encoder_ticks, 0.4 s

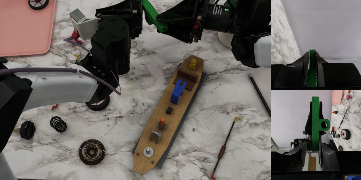R joints 18 112 62 45 -60 86, 389 -23 212, 24 97 -4, -3 -4 -100, 33. L joints -40 109 54 52 -39 -94, 463 45 200, 100 3 -5, 5 2 100, 16. Camera 1 -1 697, 41 6 -91, 4 -100 -5
2249,3326,2753,2563,1366,3028,33,1596,3294,2666,2634,1601,982,16

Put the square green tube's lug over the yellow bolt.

2258,3331,2749,2568,1378,3033,32,1596,3294,2666,2634,1601,982,0
